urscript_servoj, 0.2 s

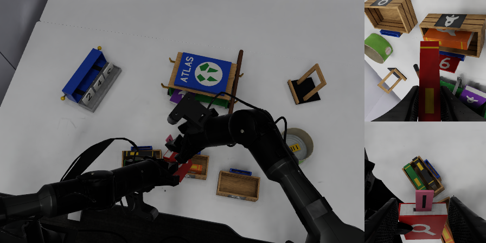R joints 36 97 -82 33 57 -41, 275 21 244, 5 63 -78, 91 -35 -22, 46. L joints -57 77 -41 37 16 97, 226 30 173, 50 -50 -71, 22 87 -45, 20. Camera 30 -37 944, 38 7 -92, 19 -98 0
servoj([0.6356, 1.6858, -1.4369, 0.5697, 0.9939, -0.7087]) # right
rq_move(137) # right
servoj([-0.9904, 1.3500, -0.7169, 0.6479, 0.2873, 1.6964]) # left
rq_move(204) # left

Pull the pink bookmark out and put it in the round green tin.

servoj([0.6502, 1.7054, -1.4058, 0.5900, 0.9507, -0.7172]) # right
rq_move(139) # right
rq_move(255) # left
